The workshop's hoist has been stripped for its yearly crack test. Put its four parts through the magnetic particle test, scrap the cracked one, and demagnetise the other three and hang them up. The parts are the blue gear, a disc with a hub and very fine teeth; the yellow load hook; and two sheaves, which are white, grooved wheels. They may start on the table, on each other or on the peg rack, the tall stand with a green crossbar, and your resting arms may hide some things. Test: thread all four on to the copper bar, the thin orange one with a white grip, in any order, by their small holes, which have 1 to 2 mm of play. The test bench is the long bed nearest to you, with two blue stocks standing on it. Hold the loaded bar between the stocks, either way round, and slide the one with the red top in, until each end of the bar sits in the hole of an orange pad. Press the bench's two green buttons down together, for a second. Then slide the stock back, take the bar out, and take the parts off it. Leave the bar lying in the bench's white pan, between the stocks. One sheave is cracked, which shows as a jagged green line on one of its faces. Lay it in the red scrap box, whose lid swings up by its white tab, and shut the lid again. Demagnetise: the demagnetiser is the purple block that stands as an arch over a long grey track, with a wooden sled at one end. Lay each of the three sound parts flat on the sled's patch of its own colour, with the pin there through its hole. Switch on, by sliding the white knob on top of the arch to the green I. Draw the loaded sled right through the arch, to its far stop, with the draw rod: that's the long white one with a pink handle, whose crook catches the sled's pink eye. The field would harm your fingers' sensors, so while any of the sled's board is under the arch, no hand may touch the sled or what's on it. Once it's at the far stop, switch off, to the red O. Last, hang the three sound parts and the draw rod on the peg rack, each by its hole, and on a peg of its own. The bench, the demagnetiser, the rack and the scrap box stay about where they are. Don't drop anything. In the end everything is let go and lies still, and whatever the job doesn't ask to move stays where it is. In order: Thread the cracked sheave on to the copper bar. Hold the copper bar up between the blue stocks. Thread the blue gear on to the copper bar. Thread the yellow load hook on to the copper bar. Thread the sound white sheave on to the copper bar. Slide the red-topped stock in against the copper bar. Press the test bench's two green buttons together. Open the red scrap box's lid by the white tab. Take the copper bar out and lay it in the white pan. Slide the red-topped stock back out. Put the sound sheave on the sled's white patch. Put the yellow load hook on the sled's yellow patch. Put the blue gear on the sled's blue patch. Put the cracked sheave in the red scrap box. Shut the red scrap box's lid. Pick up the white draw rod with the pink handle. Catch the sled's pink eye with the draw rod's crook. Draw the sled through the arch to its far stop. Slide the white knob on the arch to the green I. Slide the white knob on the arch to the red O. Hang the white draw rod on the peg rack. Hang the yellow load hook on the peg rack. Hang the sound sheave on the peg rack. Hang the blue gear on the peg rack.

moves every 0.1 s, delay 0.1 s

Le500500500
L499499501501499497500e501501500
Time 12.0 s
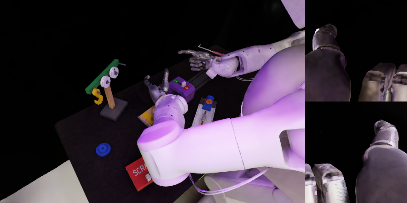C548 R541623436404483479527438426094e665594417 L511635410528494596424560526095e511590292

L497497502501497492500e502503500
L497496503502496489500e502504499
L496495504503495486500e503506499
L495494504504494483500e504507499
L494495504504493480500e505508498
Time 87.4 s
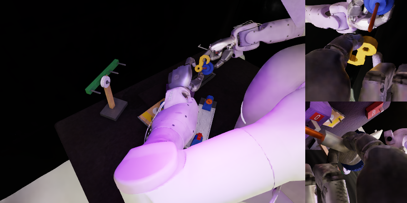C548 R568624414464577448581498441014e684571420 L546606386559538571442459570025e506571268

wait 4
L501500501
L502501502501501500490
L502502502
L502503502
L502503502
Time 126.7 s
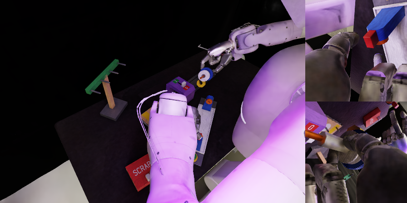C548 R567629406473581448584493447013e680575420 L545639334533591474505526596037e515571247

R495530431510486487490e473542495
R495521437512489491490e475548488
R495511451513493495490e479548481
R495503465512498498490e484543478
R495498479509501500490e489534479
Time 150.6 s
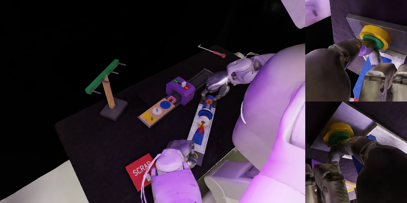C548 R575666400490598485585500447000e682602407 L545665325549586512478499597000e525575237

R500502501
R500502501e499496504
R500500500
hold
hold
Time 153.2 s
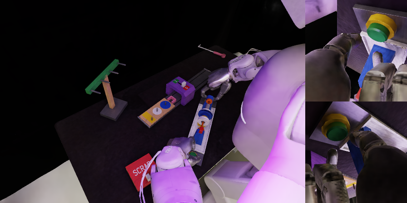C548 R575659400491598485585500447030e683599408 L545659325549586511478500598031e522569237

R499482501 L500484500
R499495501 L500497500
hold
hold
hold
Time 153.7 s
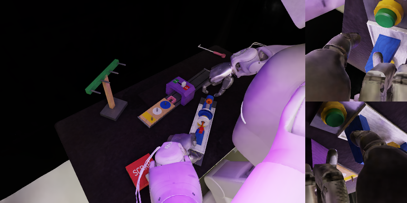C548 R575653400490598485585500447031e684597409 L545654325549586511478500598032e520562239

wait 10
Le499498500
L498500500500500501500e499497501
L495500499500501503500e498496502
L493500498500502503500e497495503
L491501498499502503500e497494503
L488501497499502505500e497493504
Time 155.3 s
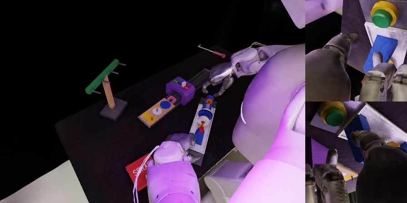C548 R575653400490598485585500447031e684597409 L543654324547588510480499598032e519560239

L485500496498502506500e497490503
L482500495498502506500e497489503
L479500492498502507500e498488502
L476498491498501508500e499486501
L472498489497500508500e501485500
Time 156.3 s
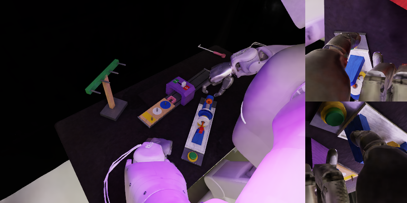C548 R575653400490598485585500447031e684597409 L515651312520598501480503598032e520547238

L469492481500494507500e513491488
L471492481500494507500e515494486
L474492482500493507500e516498485
L478494482501492505500e517501484
L482496483502492504500e517504484
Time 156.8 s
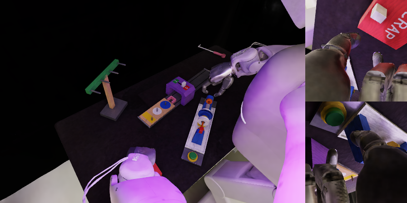C548 R575653400490598485585500447031e684597409 L501648302508600503467500595032e528545231

L486498486503492503500e517507485
L490500489504492502500e517511486
L493502492505493502500e516514487
L496504495505494501500e515516489
L499505499505494500500e513517491
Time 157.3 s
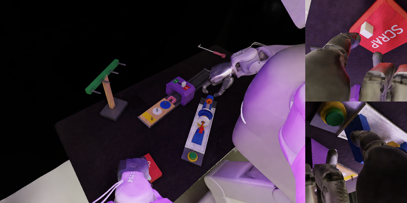C548 R575653400490598485585500447031e684597409 L496648296503599510455492589032e536550224

L501506502505495499500e511518493
L502507505506496499500e509519494
L504507507505497498500e508518496
L505506508505497498500e507516497
L504506507504498499500e506513498
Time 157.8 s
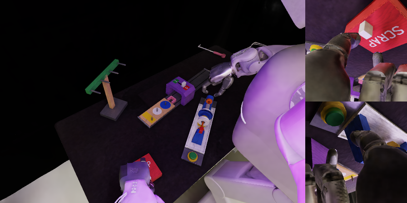C548 R575653400490598485585500447031e684597409 L498652299505598520449485584032e541559221

L503505507503499499500e504511499
L503503506503499499500e503508499
L503502503e502505499
L501501501e501502500
hold
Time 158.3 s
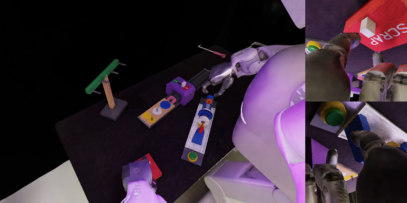C548 R575653400490598485585500447031e684597409 L499653301505597524447482583032e543563221

hold
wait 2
L501504501
L501507501
L501507500e485489507
L501506500e482485509
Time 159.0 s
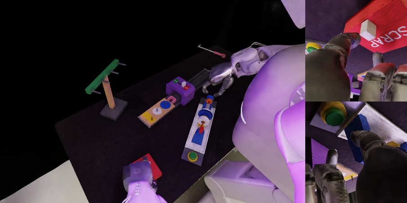C548 R575653400490598485585500447031e684597409 L499655301505597524447482583032e541563222

L501506500
L500505500
L500504501
L500504501e490494506
L500504500e489492507
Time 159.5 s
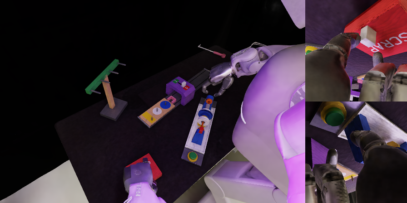C548 R575653400490598485585500447031e684597409 L499658301505597524447482583032e536559224

L501504499
L501504500
L501504500
L500503501
L500503501
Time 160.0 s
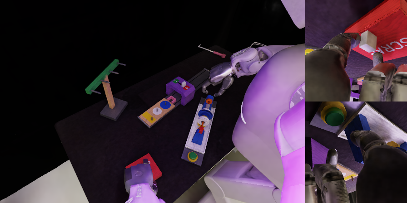C548 R575653400490598485585500447031e684597409 L499660301505597524447482583032e532558227

L500503500
L500503500e493496506
L500504500e492496506
L500504500
L500503500
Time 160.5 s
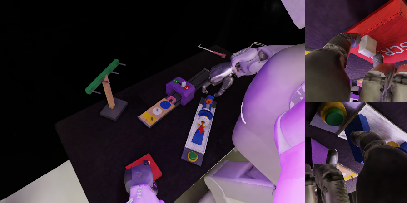C548 R575653400490598485585500447031e684597409 L499661301505597524447482583032e529557229

L500501500500499500479
L500500500500499500479
L499500501500500500493
L500500500500500500494
L500500500500500500494
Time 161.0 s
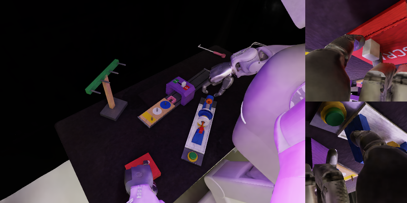C548 R575653400490598485585500447031e684597409 L499662301505597524447483583021e529557229

L500500500500500500504
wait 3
L499495501494500496500
L498490503488500492500
L498488503487500492500
L498488503488501492500
L497489504488501492500
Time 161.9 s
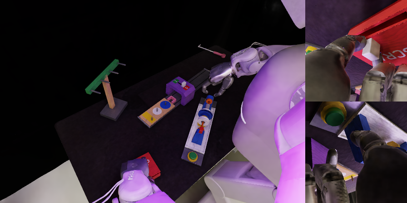C548 R575653400490598485585500447031e684597409 L498657302518598505446505584018e528556230

L497489505487500492500
L497490506487500492500
L496490507487500492500
L496490507487500492500
L496491507487500492500
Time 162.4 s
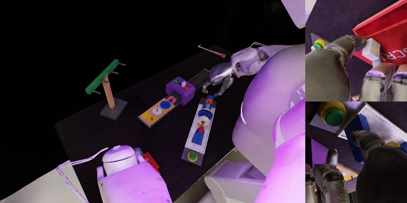C548 R575653400490598485585500447031e684597409 L496652305533592481449534579018e521555237

L496491508487501492500
L495492509487501492500
L495493509488500492500
L496493508489500492500
L496494508490500493500
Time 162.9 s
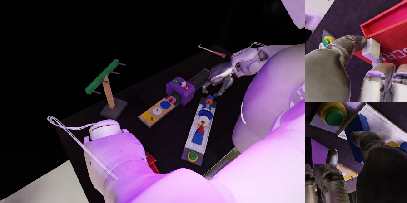C548 R575653400490598485585500447031e684597409 L494648309547579460457560568018e511552251

L497496507491500494500
L499498504495501497500
L499498503495501497500
L498497504493500495500
L499498504494500496500
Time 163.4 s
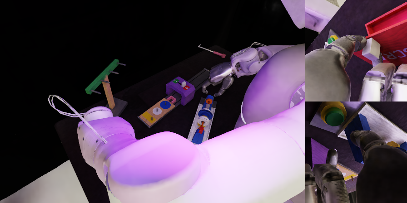C548 R575653400490598485585500447031e684597409 L492646311553569450463571559018e507551261

L500499502497500498527
L500500500499500500527
L500500499500500500513
hold
hold
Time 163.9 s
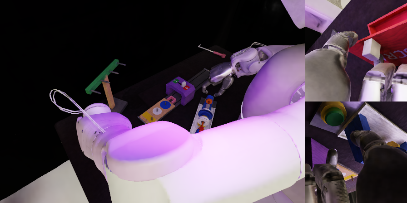C548 R575653400490598485585500447031e684597409 L492646312553567449464573558040e505551264

hold
hold
L494492506500500500520
L488484513500500500520
L492489509500500500510
L498498502
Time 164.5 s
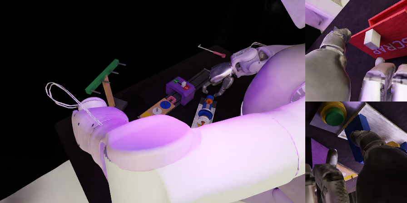C548 R575653400490598485585500447031e684597409 L489642315553567449464573558059e505550265

hold
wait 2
L500499498506500505500
L500498497513500509500
L499497497515500510500
L499497497515501511500
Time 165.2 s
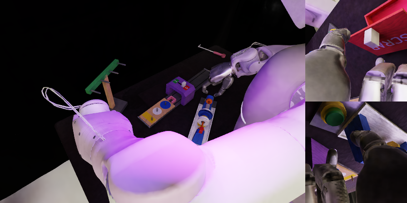C548 R575653400490598485585500447031e684597409 L489641314545580460457559568060e509551255

L499497497515500511500
L500497497515500510500
L499497497515500511500
L499497497515500511500
L499497497514500510500
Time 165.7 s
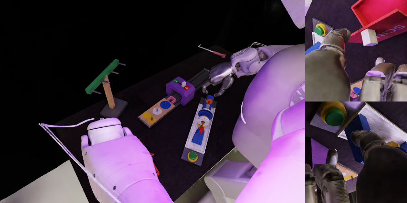C548 R575653400490598485585500447031e684597409 L489640313526595484449527581060e521555237

L499497497514500510500
L500497497515500511500
L500498496515500511500
L500498496514500510500
L500498496514500510500
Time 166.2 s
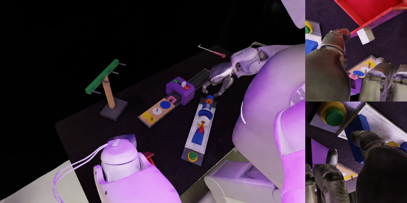C548 R575653400490598485585500447031e684597409 L488638311506599512447493585060e534559226

L499498496515501510500
L499498496515501510500e512494493
L501504495510500508500e503489498
L503511494506500505500
L502507497503500502500
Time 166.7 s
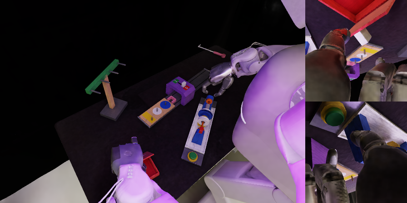C548 R575653400490598485585500447031e684597409 L489640309490594533452466581060e539558222

L500507500
L498511502e484491509
L498510503e483490510
L497506506
L494502510
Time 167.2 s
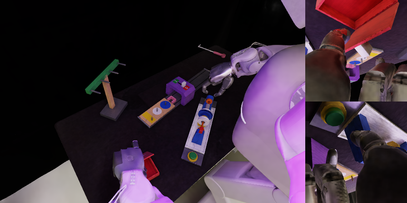C548 R575653400490598485585500447031e684597409 L488644310490594533451466581060e535556225

L493500511
L494497511
L494495511
L493493511
L495495507
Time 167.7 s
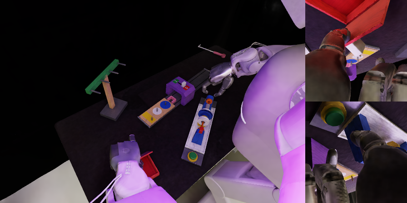C548 R575653400490598485585500447031e684597409 L485643316490594533451466580060e530556228

L495496508
L494495510
L493494511
L494496508
L494498509
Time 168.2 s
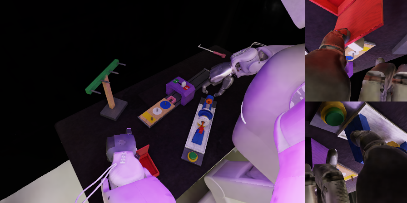C548 R575653400490598485585500447031e684597409 L482641320490594534452466581060e527556230

L493499511
L493499512
L495499508
L496498507
L495498508
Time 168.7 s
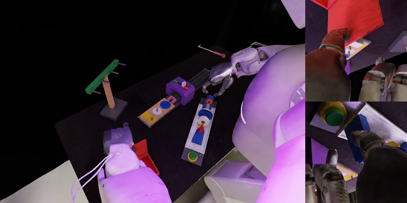C548 R575653400490598485585500447031e684597409 L479640325490594534452466581060e524556234

L497488504
L500479499
L500475498
L500472499
L500484500
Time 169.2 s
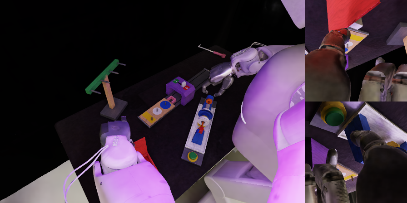C548 R575653400490598485585500447031e684597409 L478629326490594533451466581060e527556231

L500497500
hold
hold
L500500500500500500477
L500500500500500500477
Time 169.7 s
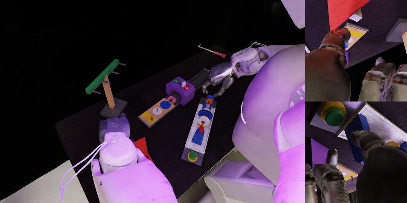C548 R575653400490598485585500447031e684597409 L478628326490594534451466580048e529557229

L500500500500500500493
hold
hold
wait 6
L512503508498504498500e495497505
L547510527492517494500e481491517
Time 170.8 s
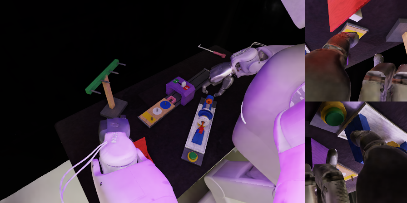C548 R575653400490598485585500447031e684597409 L479628327491594533452467581038e527557231

L592519541486531489500e467489533
L626524537483539484500e461494546
L638520520484541482500e464504551
L622511503487535483500e473510546
L577503496492522489500e485510530
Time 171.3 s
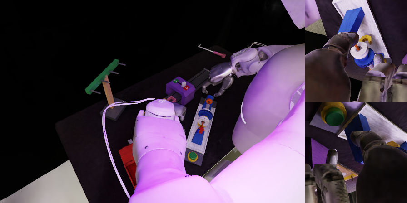C548 R575653400490598485585500447031e684597409 L536638342527596502506496600038e512554249

L530501497497509496500e495505511
L505500499
hold
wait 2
R500485500
R500470500
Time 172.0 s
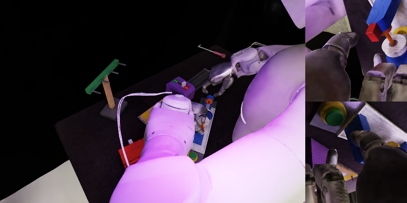C548 R575650400490598484585500448031e684596410 L549638341533594493520500598038e509557255

R500467501
R500467500
R501481500
R501496501
hold
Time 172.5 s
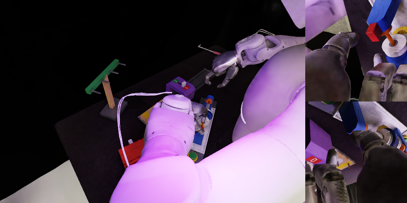C548 R575638400490598485585501447031e683595411 L550638341533594493520500598038e509557255

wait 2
R497503494499500499500e495506499
R490509479498499497500e484519495
R482513463497499496500e472534489
R479512453496499495500e466541481
R479509450496499496500e465541475
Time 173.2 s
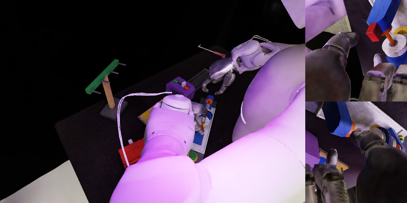C548 R569643386497598481585493449031e676604407 L550638341533594493520500598038e509557255

R483504458497499497500e471533474
R490501474498500498500e482520482
R496500490e493508493
hold
hold
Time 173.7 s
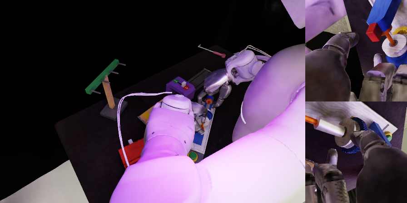C548 R565644373500597477585488449031e666616399 L550638341533594493520500598038e509557255

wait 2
R500503500
R500506500
R500507500
R500507500
R500506500
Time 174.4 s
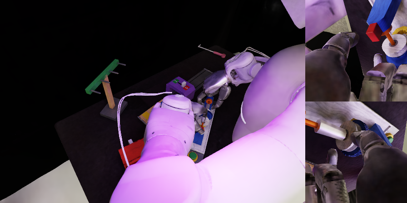C548 R564646373500597478585489449031e667616399 L550638341533594493520500598038e509557255

R500505500
R500504500500499500491
R500504500500499500491
R500504501
R500504500
